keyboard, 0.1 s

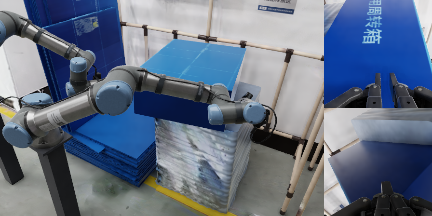R 360 635 1043, 11 42 90, -54 79 -30, 0. L -170 668 1292, 87 12 47, 11 -99 5, 15. Camera 1463, 1 54 84, 100 -1 0

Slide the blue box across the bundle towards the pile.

R> d1 f1 w6 L> d2 r2 s1 x15
